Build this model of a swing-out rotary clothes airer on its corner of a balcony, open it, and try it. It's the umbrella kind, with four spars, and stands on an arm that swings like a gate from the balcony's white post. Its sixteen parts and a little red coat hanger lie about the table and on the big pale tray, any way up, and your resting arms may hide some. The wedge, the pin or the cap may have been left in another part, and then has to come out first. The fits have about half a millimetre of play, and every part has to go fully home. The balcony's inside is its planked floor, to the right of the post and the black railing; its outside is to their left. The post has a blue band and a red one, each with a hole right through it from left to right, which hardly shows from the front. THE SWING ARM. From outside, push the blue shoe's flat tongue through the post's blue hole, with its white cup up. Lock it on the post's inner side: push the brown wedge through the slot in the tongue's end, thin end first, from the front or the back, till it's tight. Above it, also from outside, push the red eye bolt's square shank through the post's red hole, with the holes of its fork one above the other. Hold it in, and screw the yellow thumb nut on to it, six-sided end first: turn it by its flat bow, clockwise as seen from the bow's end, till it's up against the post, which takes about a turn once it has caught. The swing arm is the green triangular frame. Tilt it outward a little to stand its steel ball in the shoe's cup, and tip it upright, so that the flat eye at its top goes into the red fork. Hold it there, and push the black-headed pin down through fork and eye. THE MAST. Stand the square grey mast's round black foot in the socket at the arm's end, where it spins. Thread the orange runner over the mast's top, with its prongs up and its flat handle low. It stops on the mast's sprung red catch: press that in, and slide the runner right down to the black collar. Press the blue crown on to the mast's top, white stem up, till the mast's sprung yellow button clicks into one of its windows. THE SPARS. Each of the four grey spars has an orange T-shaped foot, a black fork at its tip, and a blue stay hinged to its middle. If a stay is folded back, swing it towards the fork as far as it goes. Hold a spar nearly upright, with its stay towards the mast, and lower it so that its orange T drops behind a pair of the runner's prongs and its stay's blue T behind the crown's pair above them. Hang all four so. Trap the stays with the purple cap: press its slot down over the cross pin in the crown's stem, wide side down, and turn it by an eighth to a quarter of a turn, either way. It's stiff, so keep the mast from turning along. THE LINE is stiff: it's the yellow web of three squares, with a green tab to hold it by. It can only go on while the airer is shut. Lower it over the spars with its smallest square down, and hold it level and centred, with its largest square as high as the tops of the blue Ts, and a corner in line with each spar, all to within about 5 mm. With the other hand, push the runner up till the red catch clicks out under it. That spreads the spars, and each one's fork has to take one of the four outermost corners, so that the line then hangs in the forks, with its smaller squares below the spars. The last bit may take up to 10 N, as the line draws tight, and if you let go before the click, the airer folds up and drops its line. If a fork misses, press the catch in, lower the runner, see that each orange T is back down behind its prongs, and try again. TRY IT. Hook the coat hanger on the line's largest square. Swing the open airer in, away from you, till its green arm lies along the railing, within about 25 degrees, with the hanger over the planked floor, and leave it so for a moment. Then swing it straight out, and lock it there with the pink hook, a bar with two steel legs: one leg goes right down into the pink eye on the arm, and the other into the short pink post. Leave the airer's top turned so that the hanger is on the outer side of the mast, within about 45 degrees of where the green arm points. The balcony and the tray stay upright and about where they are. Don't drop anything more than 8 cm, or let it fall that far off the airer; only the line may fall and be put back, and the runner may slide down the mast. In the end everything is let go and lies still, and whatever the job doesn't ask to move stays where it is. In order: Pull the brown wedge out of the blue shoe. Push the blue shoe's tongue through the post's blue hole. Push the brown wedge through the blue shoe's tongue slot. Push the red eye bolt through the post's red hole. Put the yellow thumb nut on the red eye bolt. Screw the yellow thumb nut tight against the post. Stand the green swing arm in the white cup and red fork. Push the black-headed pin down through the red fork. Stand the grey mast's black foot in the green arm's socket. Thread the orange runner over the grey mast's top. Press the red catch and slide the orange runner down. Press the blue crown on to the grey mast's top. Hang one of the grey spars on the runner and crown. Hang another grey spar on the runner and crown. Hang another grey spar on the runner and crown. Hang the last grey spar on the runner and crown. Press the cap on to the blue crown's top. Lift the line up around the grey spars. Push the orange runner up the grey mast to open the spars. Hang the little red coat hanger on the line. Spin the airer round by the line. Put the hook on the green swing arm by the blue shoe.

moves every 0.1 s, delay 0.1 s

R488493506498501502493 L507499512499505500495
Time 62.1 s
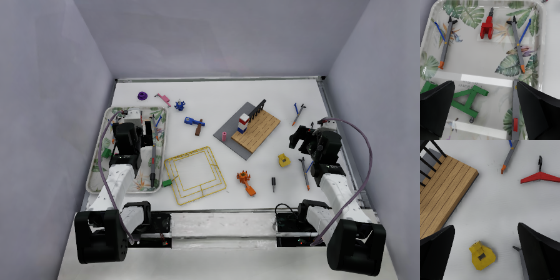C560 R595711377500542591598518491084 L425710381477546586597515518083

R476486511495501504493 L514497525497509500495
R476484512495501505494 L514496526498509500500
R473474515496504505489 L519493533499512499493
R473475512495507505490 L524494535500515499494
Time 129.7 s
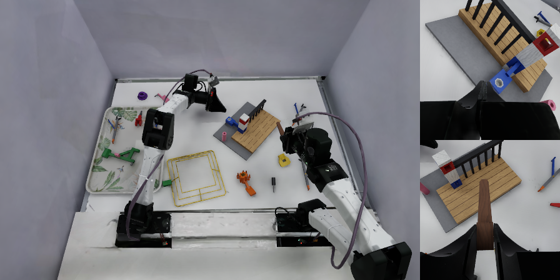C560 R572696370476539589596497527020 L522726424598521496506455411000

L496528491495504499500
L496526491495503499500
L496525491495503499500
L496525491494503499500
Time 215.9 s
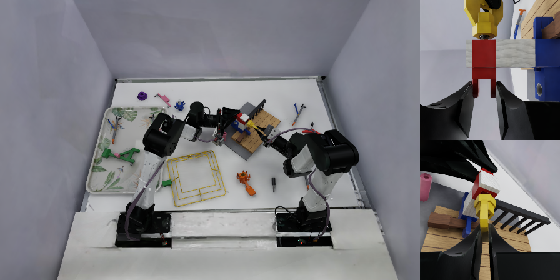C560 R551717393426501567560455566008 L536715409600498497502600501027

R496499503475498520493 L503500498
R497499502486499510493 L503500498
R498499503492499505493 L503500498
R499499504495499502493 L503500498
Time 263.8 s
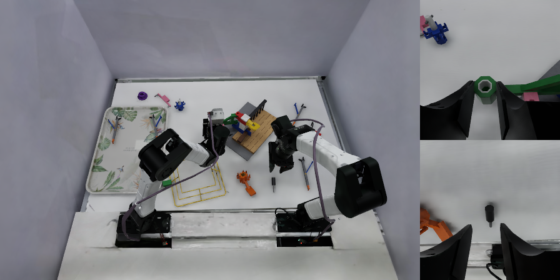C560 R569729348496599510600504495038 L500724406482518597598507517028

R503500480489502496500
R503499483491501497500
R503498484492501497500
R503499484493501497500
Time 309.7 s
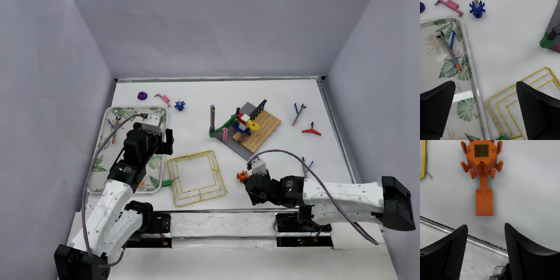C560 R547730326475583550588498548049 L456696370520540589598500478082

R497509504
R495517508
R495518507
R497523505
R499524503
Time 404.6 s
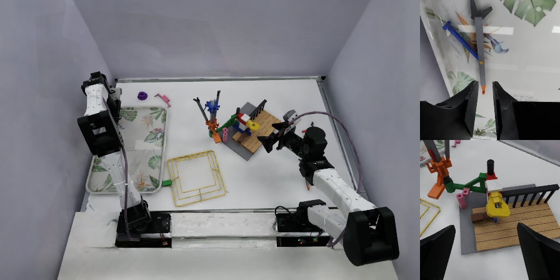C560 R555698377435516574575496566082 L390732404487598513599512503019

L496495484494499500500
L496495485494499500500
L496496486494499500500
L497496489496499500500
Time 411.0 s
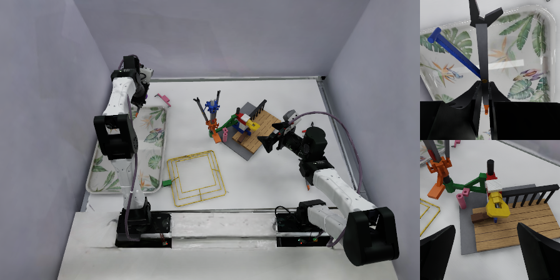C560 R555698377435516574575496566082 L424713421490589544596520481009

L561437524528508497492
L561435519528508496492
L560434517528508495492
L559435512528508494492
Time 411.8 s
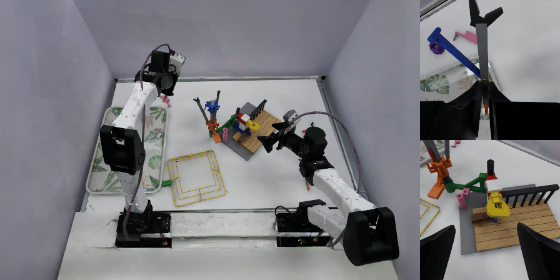C560 R555698377435516574575496566082 L460691425508570571591524466009

L554433495526507488492
L551434493524507488492
L549435491523507488492
L547434488523507487492
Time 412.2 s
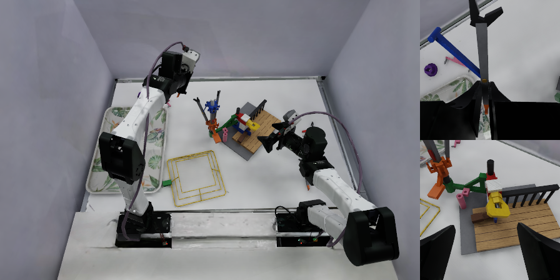C560 R555698377435516574575496566082 L476680422520558579589523460009

L547434484523507486492
L546432479523507485492
L545428476523507483492
L543427473523508482492
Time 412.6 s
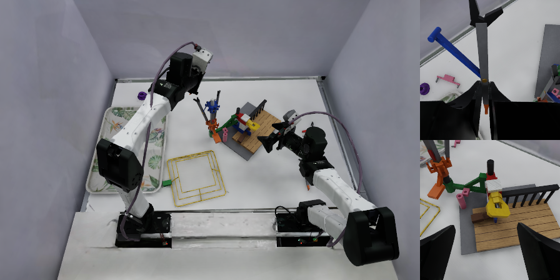C560 R555698377435516574575496566082 L491670416533546583586522454009

L541426470523508481492
L539426466522508480492
L527438476518505483492
L526437473518506482492
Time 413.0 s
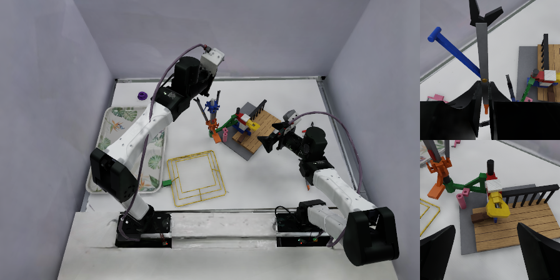C560 R555698377435516574575496566082 L504658407546531583583520447009

L524442472518505482492
L529446466518507482492
L528447465518507482492
L527461476518504483492
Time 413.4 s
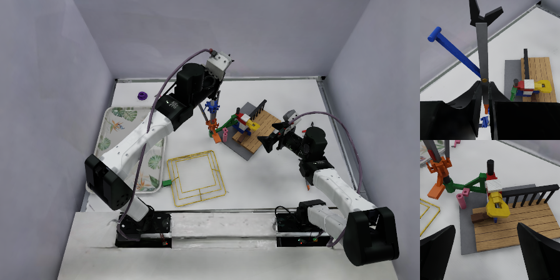C560 R555698377435516574575496566082 L512651399554520582580519443009

L526478486518501485492
L529493493518499487492
L525502499517497489492
L520503504517496490492
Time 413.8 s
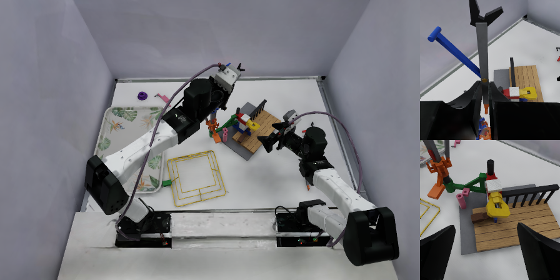C560 R555698377435516574575496566082 L521654393559511580578520440009

L515508508516494492492
L509499506514495492492
L507500501514494492492
L504501497514494491492
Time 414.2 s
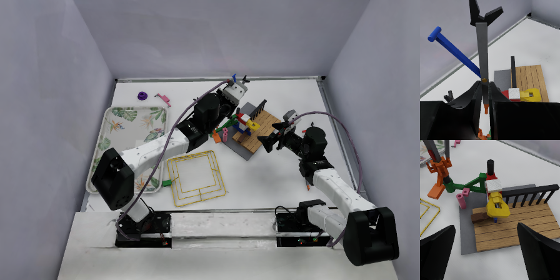C560 R555698377435516574575496566082 L526666395556507582579525444009

L503497496513495491492
L501504494512495492492
L498506493513494492492
L498500492513495492492
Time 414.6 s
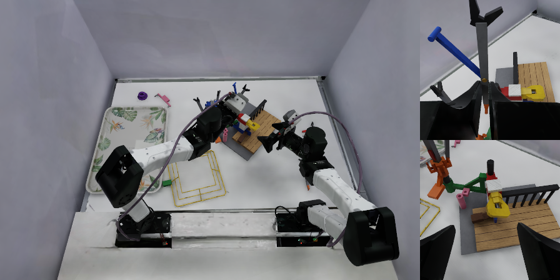C560 R555698377435516574575496566082 L526675394553503584581528448009

L496504491512495492492
L493503490512494492492
L492496491512495491492
L490496492511495491492
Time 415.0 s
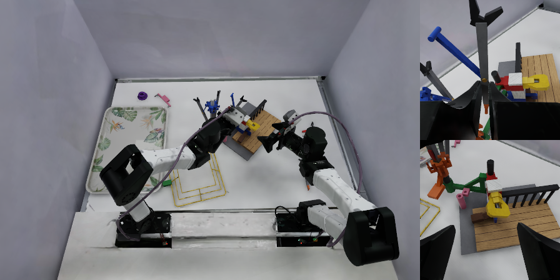C560 R555698377435516574575496566082 L524685391550500586582533453009

L489492495511496491492
L487491495510496491492
L491489496509497491492
L490486499508498491492
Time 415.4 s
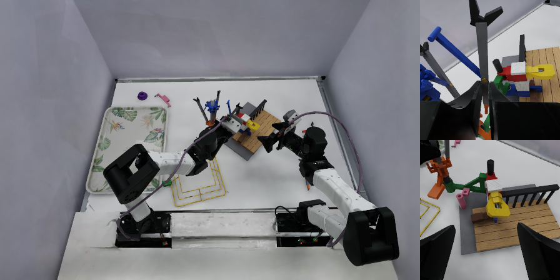C560 R555698377435516574575496566082 L521690390548497588583535456009

L490484501507498491492
L489485502506498492492
L490486503506499492492
L489486504506499492492
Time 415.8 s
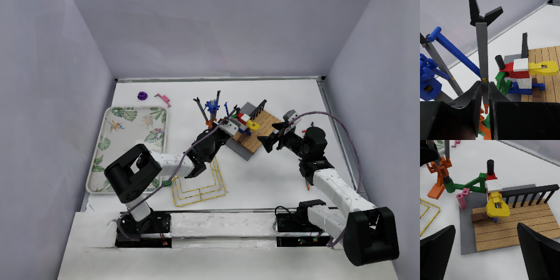C560 R555698377435516574575496566082 L519692390547495588584535458009

L490486503506500492492
L492487502505501493492
L495487501505501493492
L498485500505501493492
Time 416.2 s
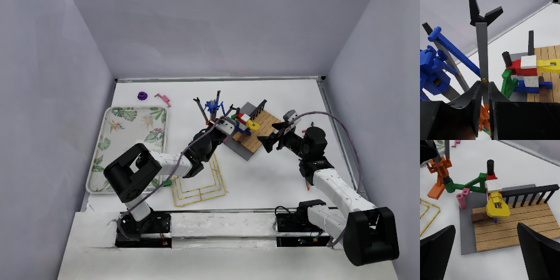C560 R555698377435516574575496566082 L516693391545494589585534459009

L500483499505501493492
L500484498505501493492
L500484498505501493492
L500484498505501493492
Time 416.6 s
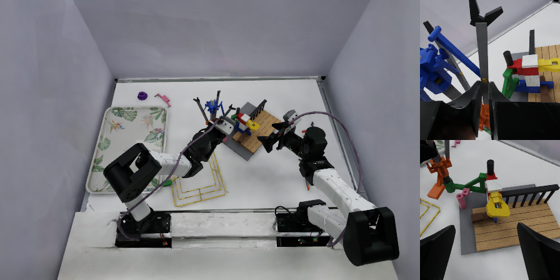C560 R555698377435516574575496566082 L515693391545494589585534459009

L500485499505501494492
L500487499504501494492
L500490500503501496492
L500494500
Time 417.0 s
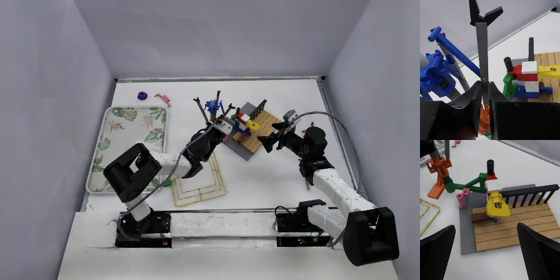C560 R555698377435516574575496566082 L516690391546489588586532460009

L499498500
hold
hold
hold
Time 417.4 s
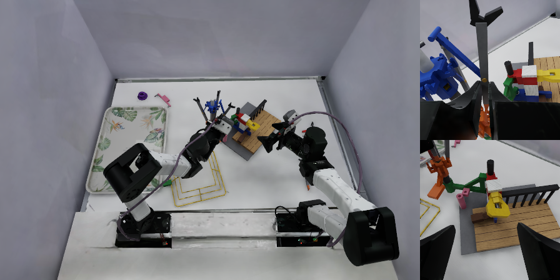C560 R556698377435516574575496566082 L516689391546487588586531460009

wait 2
L500502500499499500492
L500504500
L498505500499497500492
L497507501499496500492
L496508502499495500492
L495508503499495500492
L496507503499496500492
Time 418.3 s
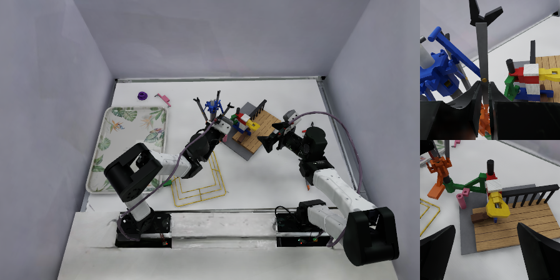C560 R556698377435516574575496566082 L515690391544488589587531461009

L497504502500497500492
L498502501
L499503501
L499503501
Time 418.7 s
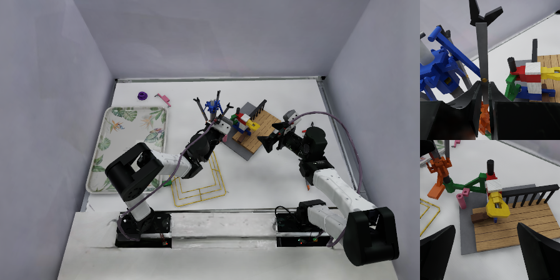C560 R556698377435516574575496566082 L514691391543488589587531462009

L499503501
L499502501
hold
hold
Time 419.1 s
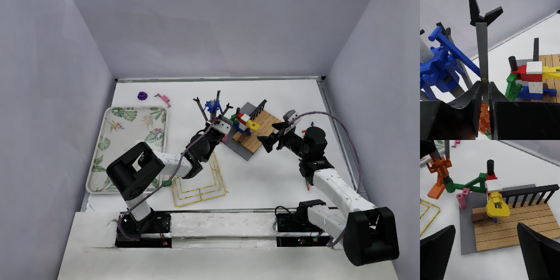C560 R556698377435516574575496566082 L514691392542488590588531463009

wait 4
L499500500499500500492
L497500501
L497500502
L497501501
L498501501
L498500500
L498500501
L498500501
hold
L499503500
L499506500
L499508500
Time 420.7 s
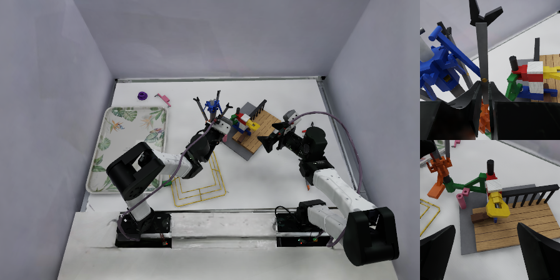C560 R556698377435516574575496566082 L514691392542488590588530464009

L499509500
L500509501
L500509501
L500508502
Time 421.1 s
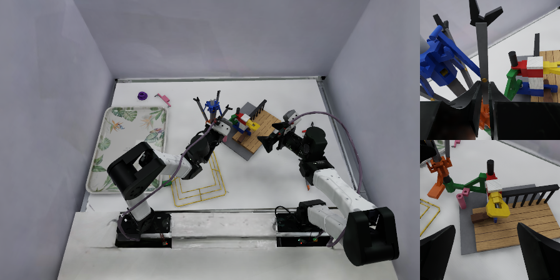C560 R556698377435516574575496566082 L513694392542490590588531463009

L500507501
L500507501
L500509501
L500509501
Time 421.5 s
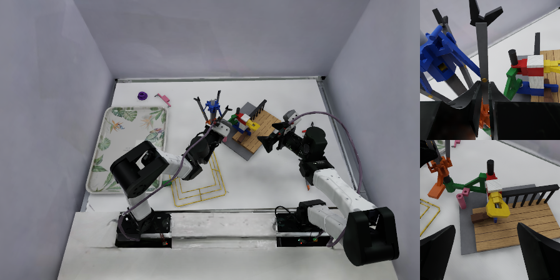C560 R556698377435516574575496566082 L513695392541488590588531464009

L500509501
L500509501
L501509501
L501509500
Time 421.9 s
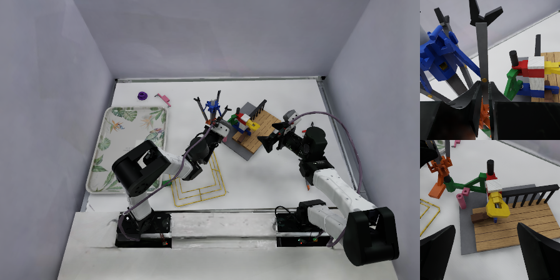C560 R556698377435516574575496566082 L513695392541487590589530464009

L502508499
L502508499
L502509499
L502508499
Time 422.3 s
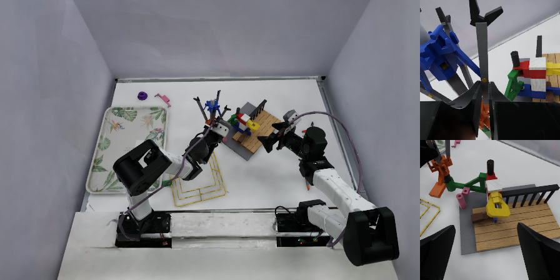C560 R556698377435516574575496566082 L512695392540486590589529465009

L502508499
L502508499
L502508499
L502508499
L501508499
L501508500
L501507500
L501507499
L501507499
L501507500
L500507500
L500505500
L501505500
L501505500
L500505500
L500505500
L500505500
L501505499
L500505499
L500505500
L499505500
L500502501500500501492
L500500501501501501492
L500502501
L501504501
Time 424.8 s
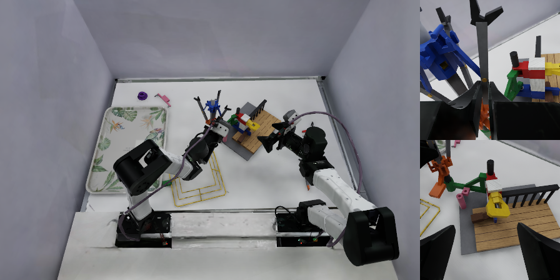C560 R556698377435516574575496566082 L513695392541485590589529464008

L501506500
L501508499
L500508499
L500508499
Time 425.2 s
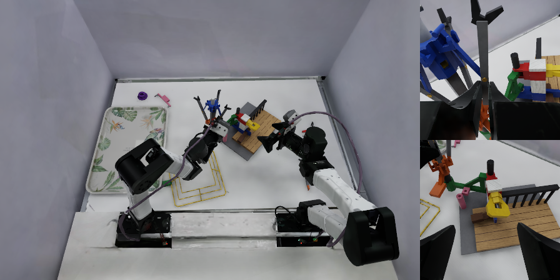C560 R556698377435516574575496566082 L513695393541483590589529464008

L499508500498500503492
L500508500498500503492
L499508500498500503492
L500508499498500503492
L500508500498500503492
L500508500498500503492
L499508500498499503492
L499508500498499503492
L499508500498499503492
L499508500498499503492
L499508500498499503492
R490489506502494503500 L499508500498499503492
R481477512504487506500 L499508500498499503492
R472470516505480509500 L499508500498499503492
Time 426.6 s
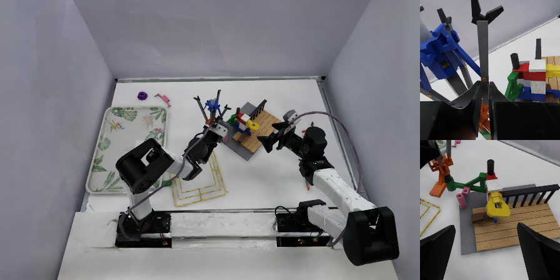C560 R555697378434516573574496567082 L513695393541483589589528464008

R466463518507476510500 L499508500498499503492
R466466513507473510500 L499508500498499503492
R466466509508471510500 L499508500498499503492
R469471506508470509500 L499508500498499503492
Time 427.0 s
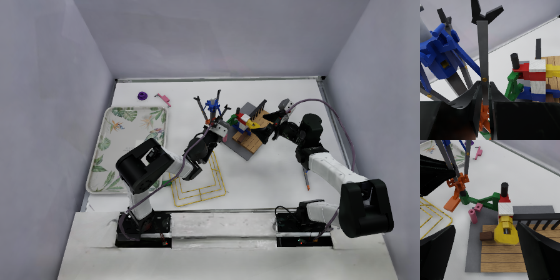C560 R547692384420510559560501580082 L513695393541483589589528464008

R472479504507470507500 L499508500498499503492
R481484499506477505500 L499508500498499503492
R484488498506477504500 L499508500498499503492
R487492497506478503500 L499508500498499503492
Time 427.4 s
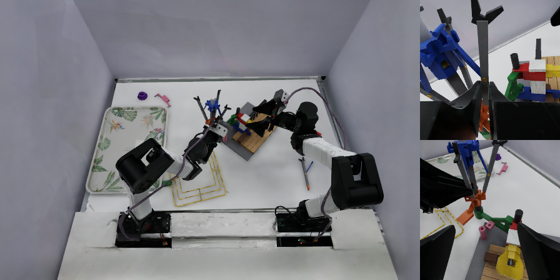C560 R539688387408502539539500592082 L513695393541483589589528464008

R489494499505480502500 L499508500498499503492
R492500498503483501500 L499508500498499503492
R494501495502485501500 L499508500498499503492
R496502496502486500500 L499508500498499503492
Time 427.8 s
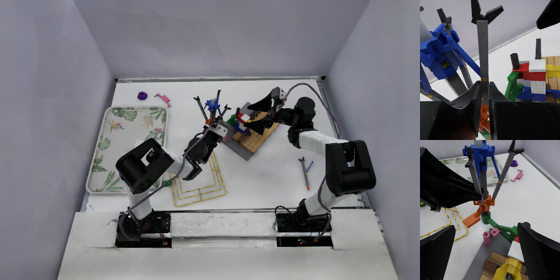C560 R536688388403499523523497597082 L513695393541483589589528464008

R497505498500487500500 L499508500498499503492
R497507498500488500500 L499508500498499503492
R498505498500490500500 L499508500498499503492
R499503498499493500500 L499508500498499503492
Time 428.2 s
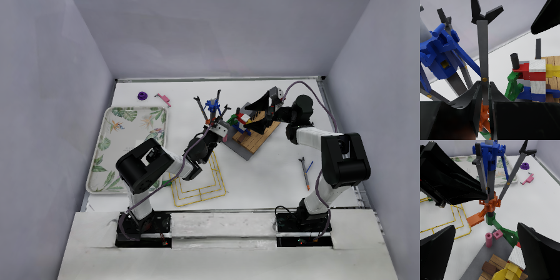C560 R535690388401498512512496599082 L513695393541483589589528464008

R500499498499496500500 L499508500498499503492
R500498499 L499508500498499503492
L499508500498499503492
L499508500498499503492
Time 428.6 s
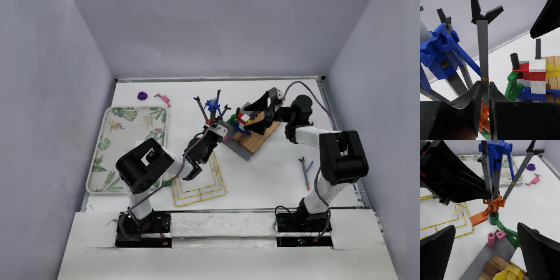C560 R534690387400498508508495600082 L513695393541483589589528464008

L499508500498499503492
L499508500498499503492
R501502501 L499508500498499503492
R500502501 L499508500498499503492
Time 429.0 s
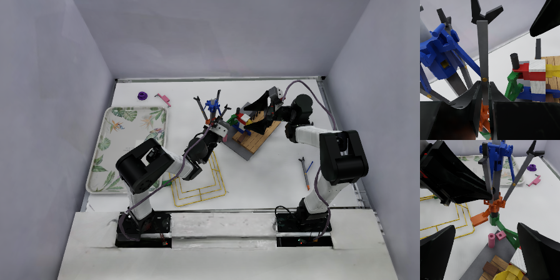C560 R535690387400498507507496600082 L513695393542483589589528464008

L499508500498499503492
L499508500498499503492
L499508500498499503492
L499508500498499503492
L497498501499499499492
L495489501499499495492
L496487501499499495492
L497485500499499495492
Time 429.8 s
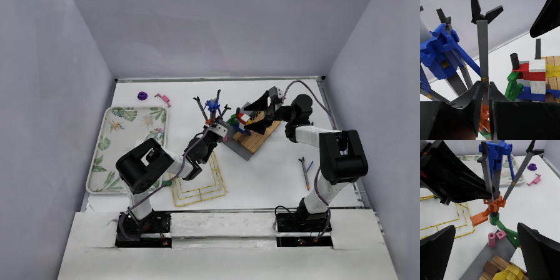C560 R535690387400498507507496600082 L513695393541483589589528464008

L500483499501499498492
L501482498502499501492
L500482499503499501492
L499482500503498500492
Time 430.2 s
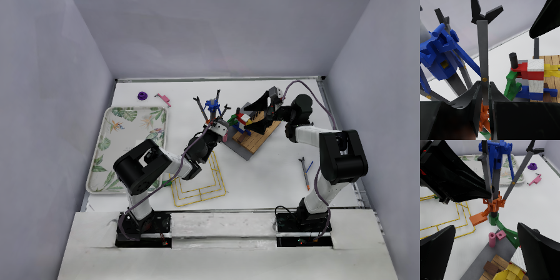C560 R535690387400499507507497600082 L513695393542485589589527462008

L499482501503498499492
L498482501504497499492
L498481501504497499492
L498481501504497499492
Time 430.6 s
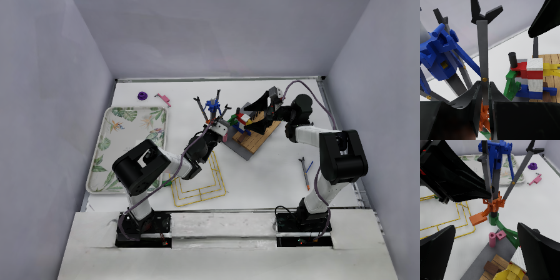C560 R535690387400499507507497600082 L513695393543486589588527462008

L498482501504497499492
L498484500504498499492
L498484500504498498492
L498484500504499498492
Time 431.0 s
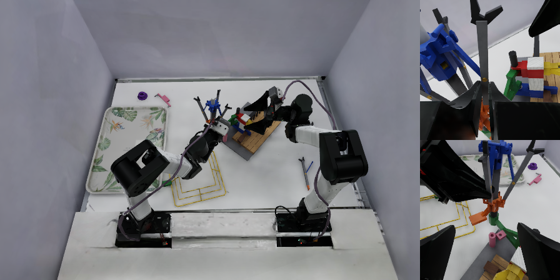C560 R535690387400499507507497600083 L513695393542488590588529462009

L499484501504499497492
L499484501505499497492
L499484501505499496492
L499485501505499496492
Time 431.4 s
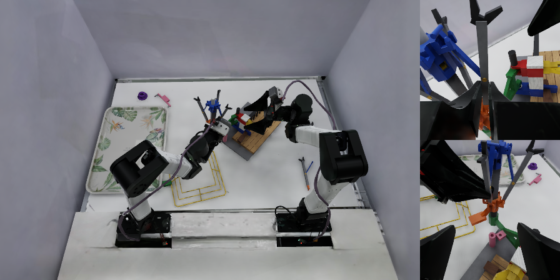C560 R535690387400499507507497600083 L513695392542489590588530462009

L499485501504499496492
L499485501504499496492
L499485501504499496492
L499487500504500496492
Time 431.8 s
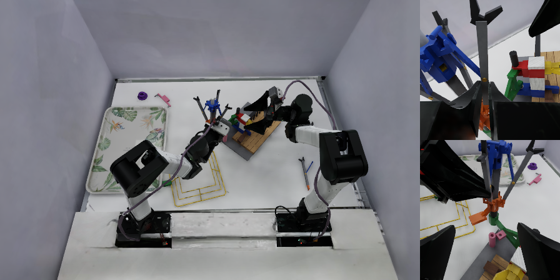C560 R535690387400499507507497600083 L513694393541487590588530464009

L500492499502501497492
L501497499
hold
L501503500
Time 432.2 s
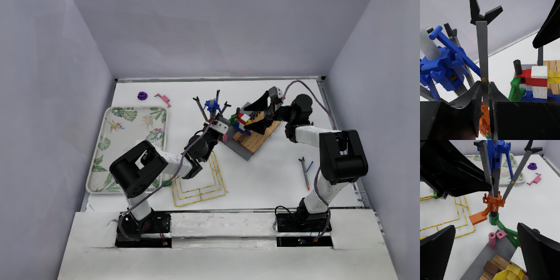C560 R535690387400499507507497600083 L512690393540483590590529466009

L501504500
L501504500
L501504500
L501504500
L500504500
L500504500
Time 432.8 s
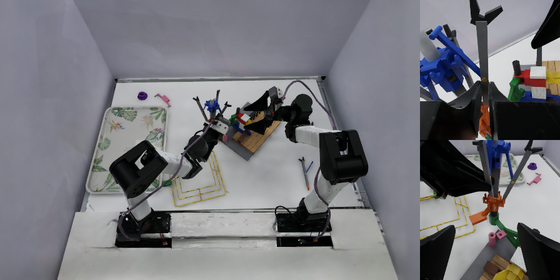C560 R535690387400499507507497600083 L513690393541483590589529465009

L500504500
L500504500
L500504500
L499505500
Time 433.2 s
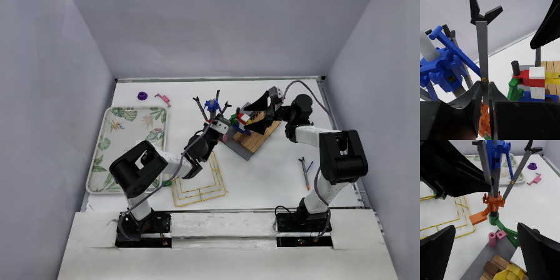C560 R535690387400499507507497600083 L513690393541483590589528464009

L500506499
L500508499500500502492
L500510499
L499512500
L499514500
L499516500
L499517500500499503492
L499516500
L499515500
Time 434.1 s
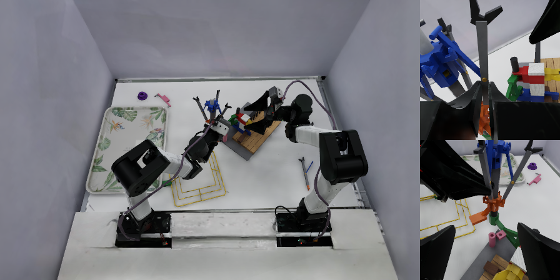C560 R535690387400499507507497600083 L513693393541484590589528464009

L498515500
L498516500501499503492
L497514500501499503492
L497511500501499503492
